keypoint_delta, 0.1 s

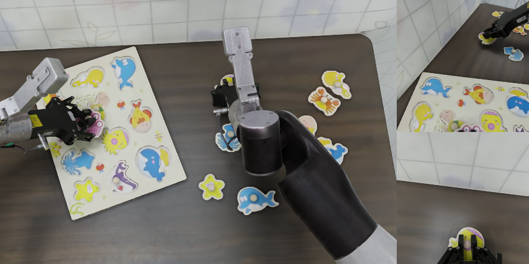R 61 932 415, -12 71 70, 98 -1 18, 11. L -208 929 346, 62 70 36, 51 -1 -86, 11. Camera 978, 0 95 32, 100 0 0

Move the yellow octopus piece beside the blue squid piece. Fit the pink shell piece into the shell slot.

R480502500518499505498499498 L460502507498502497513501479
